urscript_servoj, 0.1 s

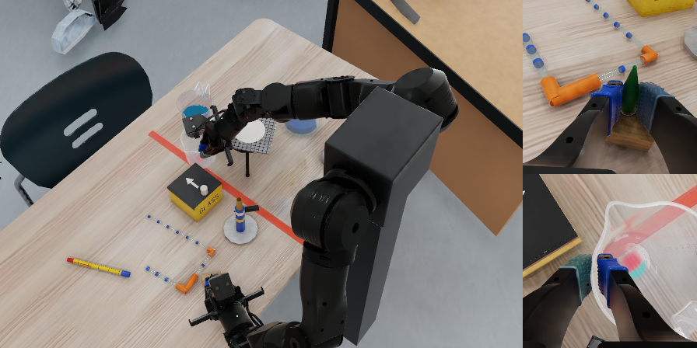R joints 56 4 -66 36 36 24 -29, 433 -14 83, 37 39 -84, 82 -57 9, 4. L joints 17 -31 10 52 -8 -23 -48, 209 210 39, 85 -41 -33, -43 -90 1, 12. Camera -186 544 1206, 35 -44 -83, -78 -63 1
servoj([0.9759, 0.0783, -1.1567, 0.6334, 0.6326, 0.4145, -0.5133]) # right
rq_move(243) # right
servoj([0.2968, -0.5333, 0.1792, 0.9056, -0.1345, -0.4025, -0.8356]) # left
rq_move(222) # left

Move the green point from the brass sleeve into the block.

servoj([0.9749, 0.0789, -1.1556, 0.6367, 0.6308, 0.4134, -0.5188]) # right
rq_move(133) # right
servoj([0.2968, -0.5317, 0.1816, 0.9051, -0.1325, -0.4028, -0.8362]) # left
rq_move(255) # left
